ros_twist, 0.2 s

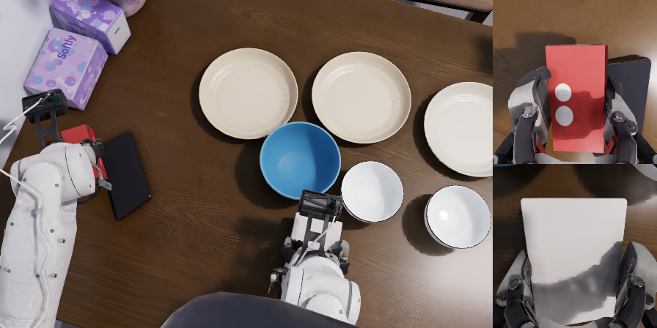R 341 -58 30, 45 4 -89, 9 -100 0, 93. L 382 409 56, 39 27 -88, 57 -82 0, 50. Camera 176 20 1027, 27 8 -96, 30 -96 0

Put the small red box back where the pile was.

right_twist: {linear: {x: -0.007, y: -0.272, z: 0.002}, angular: {x: 0.03, y: 0.04, z: -0.10}}
right_gripper: {position: 0.086}
left_twist: {linear: {x: 0.005, y: 0.193, z: -0.005}, angular: {x: 0.00, y: 0.00, z: 0.04}}
left_gripper: {position: 0.043}
